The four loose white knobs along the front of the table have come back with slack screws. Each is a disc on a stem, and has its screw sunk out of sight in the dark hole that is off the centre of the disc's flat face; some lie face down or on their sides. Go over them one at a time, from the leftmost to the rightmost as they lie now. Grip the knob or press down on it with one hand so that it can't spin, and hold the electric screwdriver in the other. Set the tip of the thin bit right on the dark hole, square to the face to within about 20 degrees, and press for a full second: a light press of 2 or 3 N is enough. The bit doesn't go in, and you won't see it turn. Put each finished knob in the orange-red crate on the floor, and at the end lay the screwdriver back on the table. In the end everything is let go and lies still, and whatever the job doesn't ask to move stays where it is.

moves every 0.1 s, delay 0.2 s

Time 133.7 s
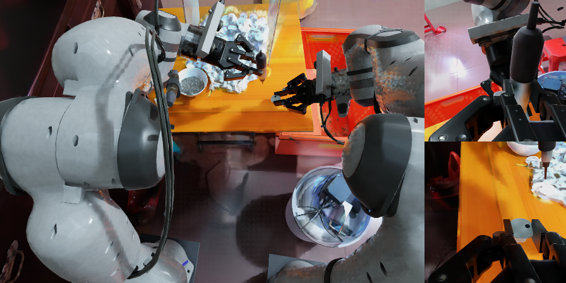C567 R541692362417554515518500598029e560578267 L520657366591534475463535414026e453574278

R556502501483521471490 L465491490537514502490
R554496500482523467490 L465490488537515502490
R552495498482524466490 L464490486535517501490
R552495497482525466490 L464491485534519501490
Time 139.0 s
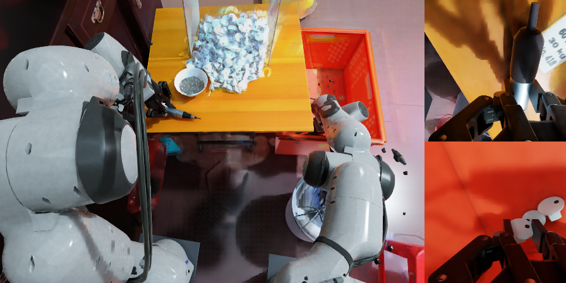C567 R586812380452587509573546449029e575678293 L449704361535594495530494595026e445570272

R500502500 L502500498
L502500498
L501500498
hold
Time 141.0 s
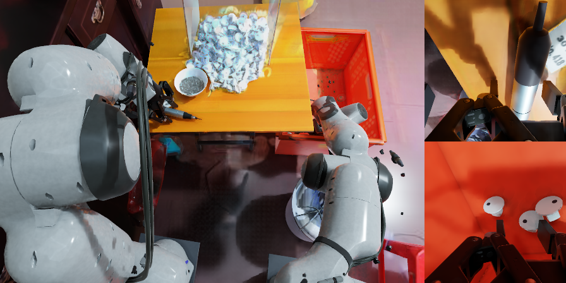C567 R586813380452587509573546449045e574679293 L450705360535593493530496595057e446571273

R505493504501499498500 L498488501
R512485510503497496500 L496478500
R519476516505496494500 L494468499
R525468521506494491500 L491457498
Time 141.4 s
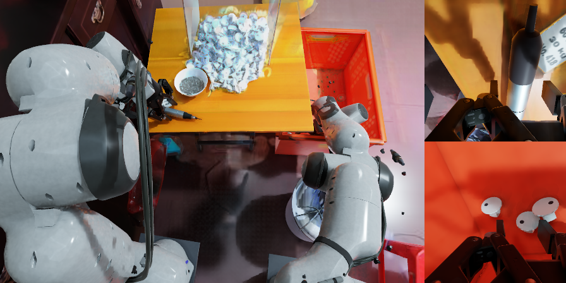C567 R588812381453588510574545451045e575677293 L450704361536593494530495595057e445570272

R530463523506493490500 L488451497
R531460522506492489500 L487450496
R531460520506491488500 L488452495499498502500
R524452514506488488500 L489461494499498503500
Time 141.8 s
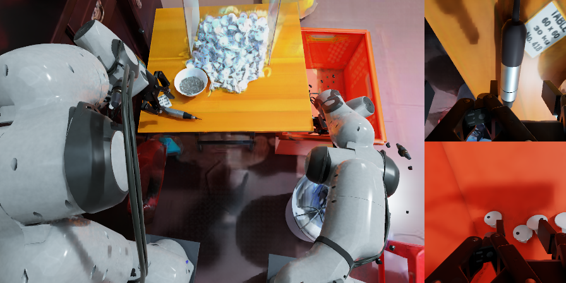C567 R596803388460590516580543458045e576671296 L448692363537593494531493595057e443569267

R518445508506485489500 L491469494499498503500
R508429497505480490500 L492479495499498503500
R501416489505477491500 L493486495498498503500
R496406481505474492500 L494491495498498503500
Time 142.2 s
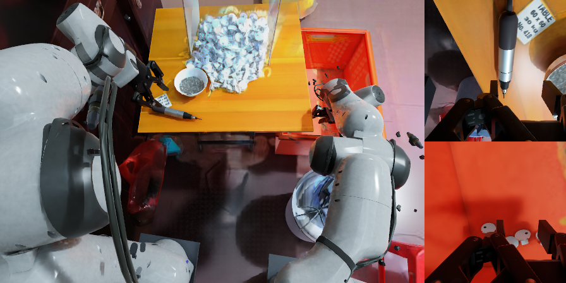C567 R604789394467592521589537473045e576656298 L447682363538592495531492595057e442567261

R492400475505473493500 L494494495498498503500
R490401472505474494500 L494496495498498503500
R490405471504475494500 L494496495498498503500
R490423473503479495500 L494496496498498503500
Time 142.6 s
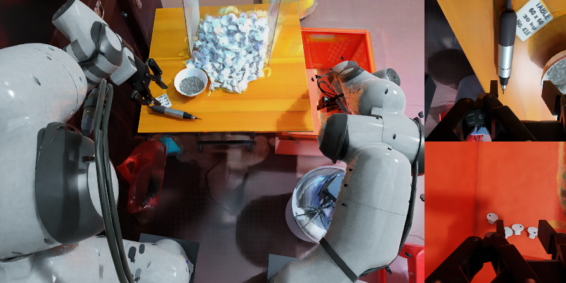C567 R604762393469593521595532500045e574631298 L447681362538592495531493595057e442567260

R490439476502482496500 L494496496498498503500
R491460481500487498500 L495496496498498503500
R493474486499491499500 L495496496499498504500
R495484491498494499500 L495496496499499504500
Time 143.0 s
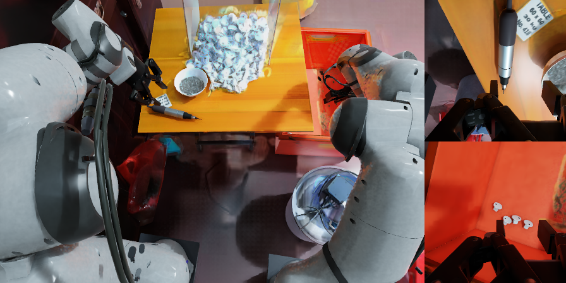C567 R602742388470593521595527519045e572612294 L447681362538592495531493595057e442567260

R497490495498495499500 L495496496499499504500
R498492498498497500500 L495496496499498503500
R500493500498497500500 L495496496499498503500
R501493501 L496496496499498503500
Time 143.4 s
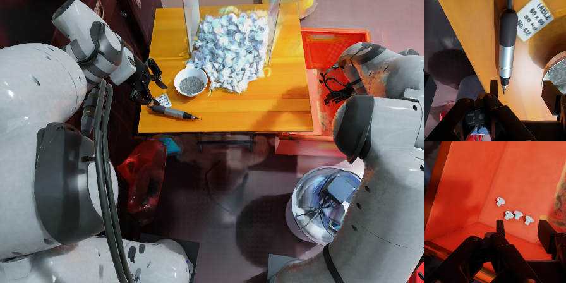C567 R601739385470593520594526523045e571607291 L446681362538592495531493595057e441567260

R501493502 L496496496499498503500
R501493502 L496496496499498503500
R501493502 L496496496499498503500
R501494502 L496496496499498503500
